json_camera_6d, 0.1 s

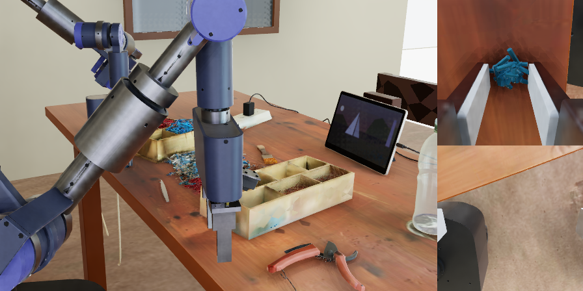R 0 125 732, 2 95 31, 15 31 -94, 90. L -238 39 1306, -1 95 30, -92 11 -38, 26. Camera 452, 1 -95 -30
{"right": {"position": [0.000, 0.125, 0.732], "rotation": [0.988, -0.068, 0.135, 0.150, 0.308, -0.940], "gripper": 0.090}, "left": {"position": [-0.238, 0.039, 1.306], "rotation": [0.400, 0.281, -0.873, -0.917, 0.113, -0.384], "gripper": 0.026}}

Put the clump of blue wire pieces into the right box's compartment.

{"right": {"position": [-0.001, 0.126, 0.734], "rotation": [0.988, -0.068, 0.135, 0.150, 0.308, -0.940], "gripper": 0.090}, "left": {"position": [-0.238, 0.039, 1.306], "rotation": [0.399, 0.282, -0.873, -0.917, 0.113, -0.382], "gripper": 0.021}}
